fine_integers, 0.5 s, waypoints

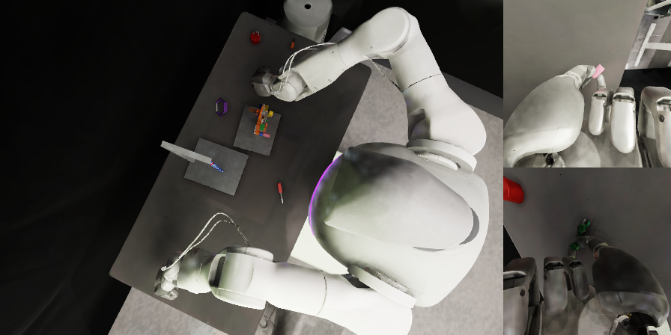R 498 -325 24, 24 -60 -76, -93 -37 0, 10, tips -47 -78 195, -46 -94 195, -29 -70 100, -9 -76 95, 8 -85 85. L 447 509 54, -37 33 -87, 63 78 3, 10, tips -41 87 190, -41 105 190, -23 78 97, -4 79 90, 17 85 83. Camera 347 107 1089, 4 -9 -100, -90 -44 0
49814,-32454,2449,21804,-14695,8017,1041,-4702,-7823,19476,-4552,-9411,19457,-2919,-7031,10011,-911,-7560,9519,847,-8502,8482,44727,50893,5388,-8693,-25009,-2700,1024,-4135,8744,18960,-4074,10479,19009,-2344,7766,9716,-366,7865,9046,1653,8525,8316

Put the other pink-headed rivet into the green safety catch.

49791,-32429,8338,21769,-14731,8017,0,-4702,-7822,19476,-4552,-9411,19457,-2919,-7031,10011,-911,-7560,9520,843,-8506,8478,44706,50839,5288,-8689,-24962,-2635,0,-4145,8722,18973,-4077,10489,19014,-2348,7772,9709,-366,7865,9046,1652,8526,8316
